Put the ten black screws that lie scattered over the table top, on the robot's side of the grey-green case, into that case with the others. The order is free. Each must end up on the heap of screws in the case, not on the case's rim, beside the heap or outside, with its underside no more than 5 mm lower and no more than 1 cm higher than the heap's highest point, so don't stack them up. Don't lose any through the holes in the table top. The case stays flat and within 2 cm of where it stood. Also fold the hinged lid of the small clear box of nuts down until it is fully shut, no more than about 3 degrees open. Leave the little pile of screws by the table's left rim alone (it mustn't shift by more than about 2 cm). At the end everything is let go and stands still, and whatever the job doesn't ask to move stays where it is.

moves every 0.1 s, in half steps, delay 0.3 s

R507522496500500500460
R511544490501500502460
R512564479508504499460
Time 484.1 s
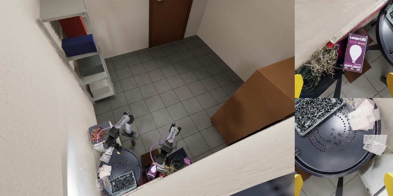C556 R421836317490589455403501525094 L529836289489588455403500524093

R513560468511508501460
R504556461511514501466
R499572458516518499486
R499584458520520497500
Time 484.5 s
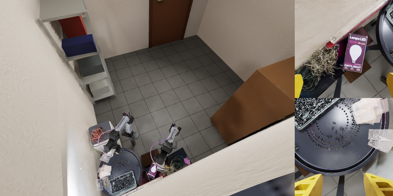C556 R424846316493592461403503524025 L529836289489588455403500524093

R501570464518518498500
R504568463516518499500
R505570465518518498500
R506568468518516498500
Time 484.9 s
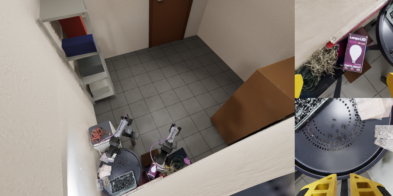C556 R425858310494596473405503530012 L529836289489588455403500524093

R506572466520516497500
R506574462521518499500
R506562466517516501500
R508562461516516499500
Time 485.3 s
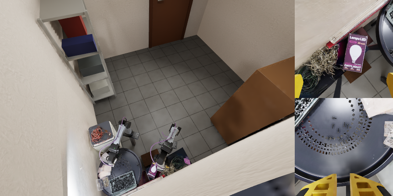C556 R427868306495598481407503536012 L529836289489588455403500524093

R506556456514516497500
R506548456512514498500
R508552466509510501500
R509548482505506503500
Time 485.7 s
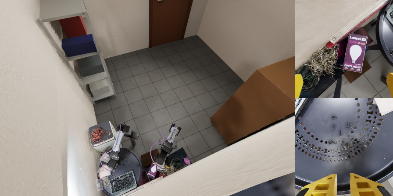C556 R428880301498600493409501542012 L529836289489588455403500524093

R508546491505504503500
R506550500507502502500
R506550504509502501500
R508544506509502501500
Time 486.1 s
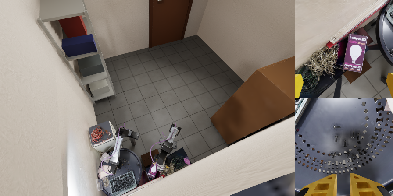C556 R429888296499600496411501546012 L529836289489588455403500524093

R508532504507502502500
R505526503
R503526503504500501500
R501528504504500501500
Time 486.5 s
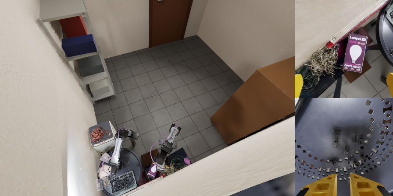C556 R429893296499600498411500546012 L529836289489588455403500524093

R501530504504500499500
R499528503
R499524504
R502518506
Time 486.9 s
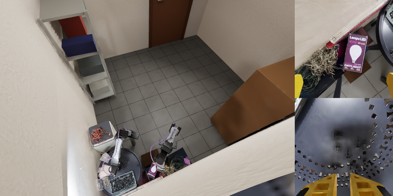C556 R429896294499600496412501547012 L529836289489588455403500524093

R503516509
R504514511506500498500
R504514511508500497500
R504514511508500497500
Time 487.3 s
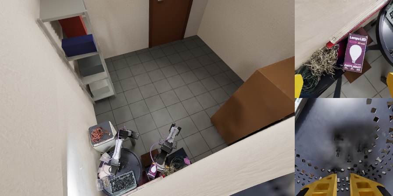C556 R429897293498600495412501547012 L529836289489588455403500524093

R504512511508500497500
R504512511508500497500
R506512511508500497500
R506512511508500497500
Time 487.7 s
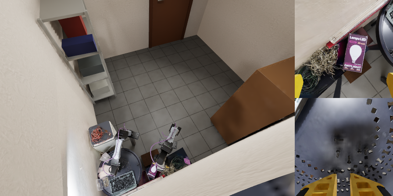C556 R429898293499600495412501547012 L529836289489588455403500524093

R506512511508500497500
R504512511508500497500
R504512511508500497500
R503510509506500498500
R503508508
R503508508
R503508509
R503508509
R503508509
R505508509
R505508509
R503508509
R503508509
R503508509
R503508509
R500516513
R501522515
R498526513
R497524509
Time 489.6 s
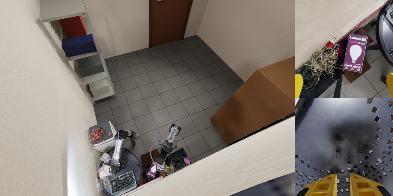C556 R429898294499600496412501547012 L529836289489588455403500524093

R494522506
R494522506
R492522507
R494516506
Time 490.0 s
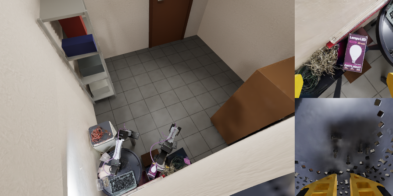C556 R429901295499600497412500547012 L529836289489588455403500524093

R494512506
R495508504
R496506506
R497506505
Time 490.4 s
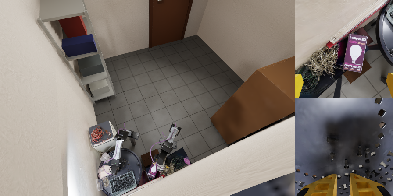C556 R429903296499600497412500547012 L529836289489588455403500524093

R498506507
R496506508
R496506508
R496506508
R498506507
R498506507
R498504507
R496504508
R498504507
R498504507
R496504506
R496504506
R497504505
R497504505
R497504505
R497504505
R497504505
R497504505
R497504503
R499502503
hold
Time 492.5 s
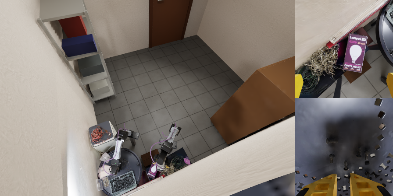C556 R428904296499600497412500547012 L529836289489588455403500524093

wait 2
R499508503
R496514501
R496516501
R498514501
R499512498
R499508498
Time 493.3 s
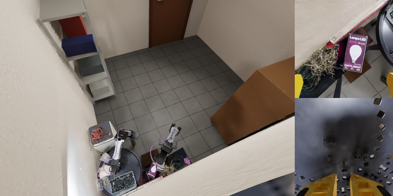C556 R428905296499600498412500547012 L529836289489588455403500524093

R499508498
R500508500
R500506500
R500506500
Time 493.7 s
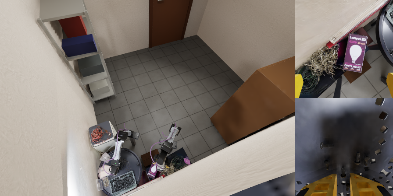C556 R428907296499600497412500547012 L529836289489588455403500524093

hold
hold
hold
hold
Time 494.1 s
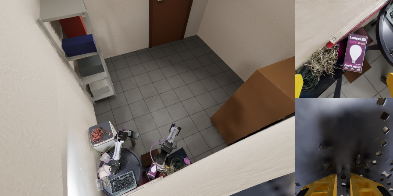C556 R428907296499600497412500547012 L529836289489588455403500524093

R501502502500500500489
R501500502500500500489
hold
hold
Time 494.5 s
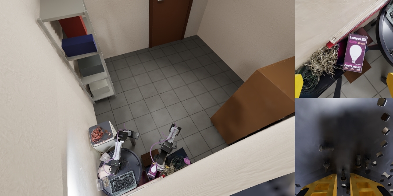C556 R427908296499600497412500547005 L529836289489588455403500524093

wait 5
R501466497498500501496
R501432496494500502496
R509398484487502498496
R518362473477502493496
R533378447472502492496
R545412432476502491496
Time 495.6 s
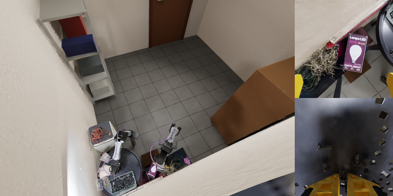C556 R428906297499600499412500547005 L529836289489588455403500524093

R551454432484502491496
R560474427488502489496
R556484420488506489496
R549484425487506492496
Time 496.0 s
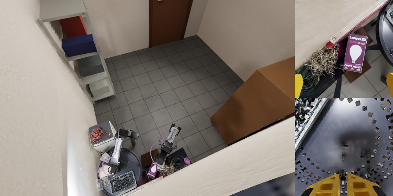C556 R431893287501599485411508546005 L529836289489588455403500524093

R548478416483508493496
R550476410478506492496
R546476409478506492496
R542496423478506492496
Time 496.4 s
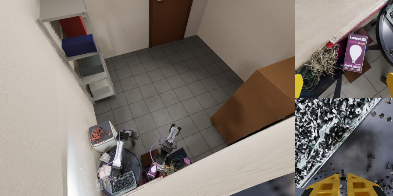C556 R437894279504598483412511546005 L529836289489588455403500524093

R535510440483506493496
R531518447483506493496
R529522454485504494496
R527522461487504494496
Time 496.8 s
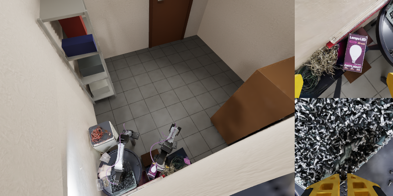C556 R442895269505597477413516547005 L529836289489588455403500524093

R523514469490502495496
R516508472491502497496
R510504473491502497496
R506506475491502499496
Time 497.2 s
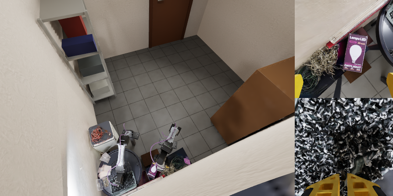C556 R444899266506596474414518547005 L529836289489588455403500524093

R503510478491504499496
R499510477492504501496
R499508477492504501496
R499502477492504501496
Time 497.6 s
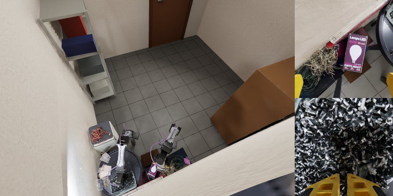C556 R444901265506596472414519547005 L529836289489588455403500524093

R500504481494504500496
R501504485
R502504487
R500504487
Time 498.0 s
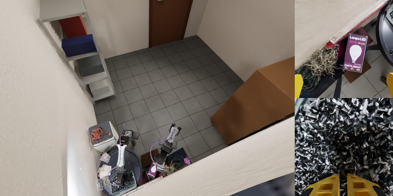C556 R444901263506595470414520547005 L529836289489588455403500524093

R503504489
R503504489
R503504489
R501504489
R501504489
R501504489
R501504491
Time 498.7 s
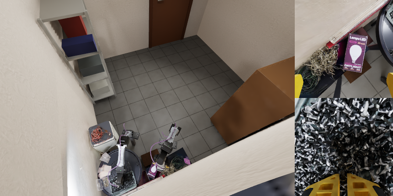C556 R444901263506595469414520547005 L529836289489588455403500524093

R501504491
R501504491
R501504491
R501504491
R501504491
R501504491
R500504494
R501504496
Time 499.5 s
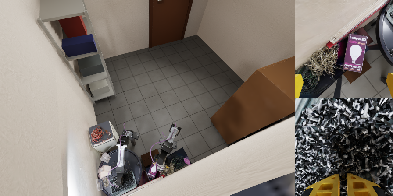C556 R444901263505595469414521547005 L529836289489588455403500524093

R501502496
R501504496
R501504497
R501504497500500500514
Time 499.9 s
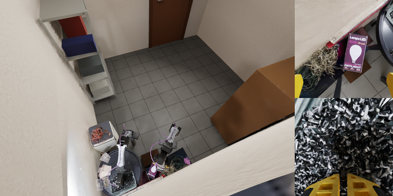C556 R444901262505595468415521548005 L529836289489588455403500524093

R501504497500500500509
R501504497501500502506
R497506503
R497506503
R497506503
R497506503
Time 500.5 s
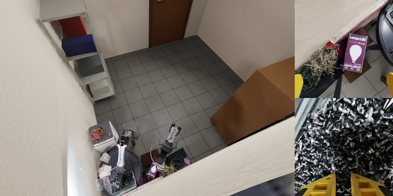C556 R444901261506594467415523547014 L529836289489588455403500524093

R496472501501500502500
R497438499499500503500
R475418521511504507500
R455402542523508511500
R446424573530508513500
R445456601537506511500
R445482620541506509500
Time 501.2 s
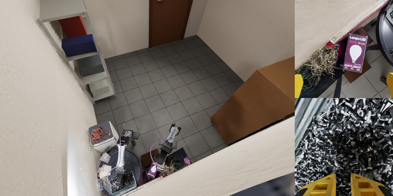C556 R444895261505595469415520548014 L529836289489588455403500524093

R448476621539504508500
R449470620534502508500
R456456603528500508500
R462462589515498508500
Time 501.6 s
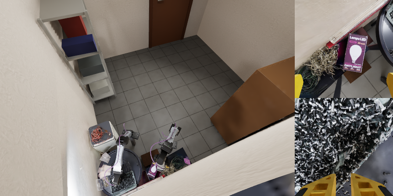C556 R436895273501599487417508556014 L529836289489588455403500524093

R467470572504496507500
R473480564499496504500
R473476539493496504500
R480476511487496504500
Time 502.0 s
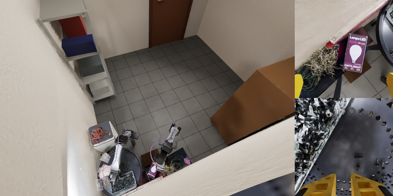C556 R431898286500600502418499557014 L529836289489588455403500524093

R490474495487494504500
R495472491487494504500
R497472491488494502500
R499478496490496501500
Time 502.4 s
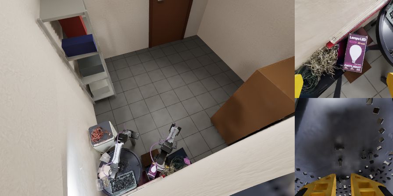C556 R429901291500600504418498558014 L529836289489588455403500524093

R501482497492496501500
R504486499494496500500
R503484497494496500500
R502482499496496499500
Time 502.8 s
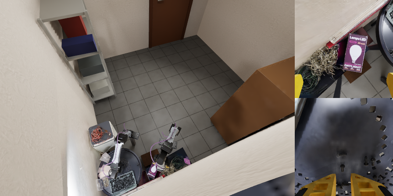C556 R429903290500600501418499557014 L529836289489588455403500524093

R503480503
R504480505
R504480505
R502480506
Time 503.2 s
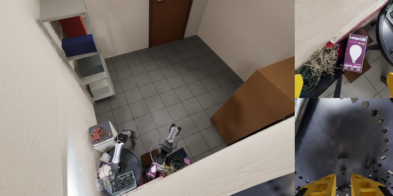C556 R429903289499600500418500557014 L529836289489588455403500524093

R502480506
R502482506
R502482506
R502482506
R504482505
R504482505
R502482506
R502482506
R503482503
R503480503
R503480503
R503480503
R503480503
R503480503
R503482503
R501482504
R501484504
R501486504
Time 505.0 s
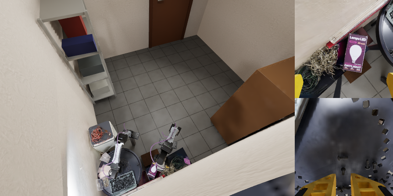C556 R429903289499600500417500556014 L529836289489588455403500524093

R502486506
R502486506
R502498506
R502508506
R504514505
R502514499
R500514494
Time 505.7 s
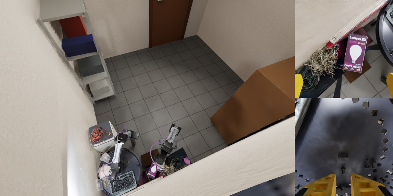C556 R429903289499600500417500556014 L529836289489588455403500524093

R499514490494500500500
R499514490494500500500
R501512489
R499512490
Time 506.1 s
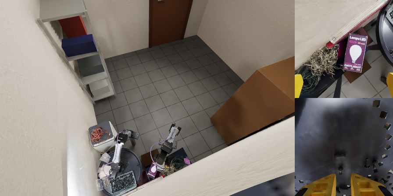C556 R429905291500600501417499556014 L529836289489588455403500524093

R499510490
R499510492
R500510494
R500510494
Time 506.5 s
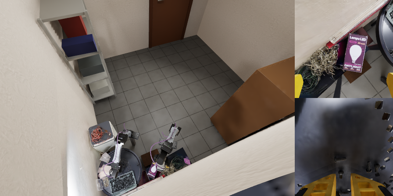C556 R429906290499600500417500556014 L529836289489588455403500524093

R500510494
R500508494
R500508494
R501508496
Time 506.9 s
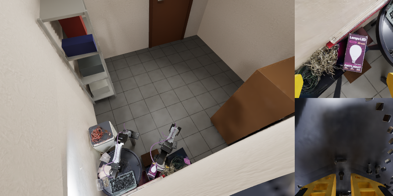C556 R429906290499600499417500556014 L529836289489588455403500524093

R500508494
R501508496
R501508496
R501508496
R500508494
R500508494
R501508496
R501508496
R501508497
R499508498
R499508498
R501506497
R501506497
R499508498
R499508498
R499506498
R501506496
R501506496
R501506496
R501506496
R501508496
R499512496
R499512498
R500510500
R501512502
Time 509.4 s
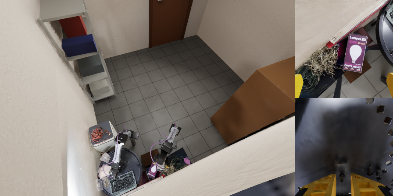C556 R429907290499600498417500556014 L529836289489588455403500524093

R501510502
R501510502
R501510502
R501510502
R501510502
R501510502
R501510502
R501510504
R501508504
R501504502
R501504502
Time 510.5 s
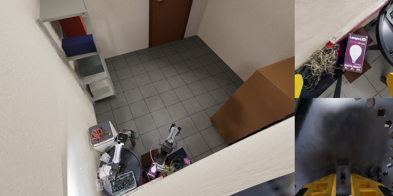C556 R429907289499600497417501556014 L529836289489588455403500524093

R501504502
R501504502502500499487
R501504502502500499487
R503504501
R503504501
